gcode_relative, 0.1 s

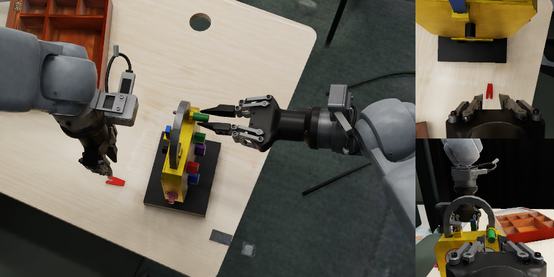R 457 190 192, -20 95 -23, 98 19 -5, 23. L 348 330 73, -5 -11 -99, -97 -25 8, 30. Camera 108 33 1015, 35 15 -92, 40 -92 0

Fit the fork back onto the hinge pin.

T1 G91 G1 X0.0 Y0.0 Z0.0 A0.0 B0.0 C0.0 S23.1
T2 G91 G1 X-1.6 Y0.8 Z-2.9 A1.2 B-0.4 C-0.9 S31.3
